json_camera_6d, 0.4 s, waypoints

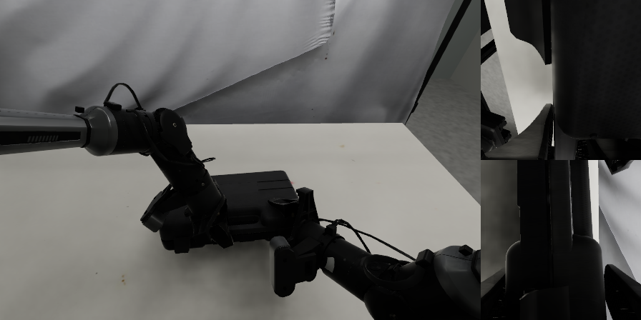R 68 114 451, -53 -19 83, -3 -97 -24, 63. L -28 141 429, 41 85 34, -1 -37 93, 15. Camera 489, -2 -74 -67
{"right": {"position": [0.068, 0.114, 0.451], "rotation": [-0.849, 0.157, -0.505, -0.035, -0.969, -0.243], "gripper": 0.063}, "left": {"position": [-0.028, 0.141, 0.429], "rotation": [-0.914, 0.381, 0.140, -0.013, -0.371, 0.928], "gripper": 0.015}}

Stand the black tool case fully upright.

{"right": {"position": [0.067, 0.114, 0.451], "rotation": [-0.850, 0.157, -0.503, -0.036, -0.970, -0.241], "gripper": 0.012}, "left": {"position": [-0.028, 0.148, 0.437], "rotation": [-0.913, 0.384, 0.137, -0.019, -0.378, 0.926], "gripper": 0.000}}
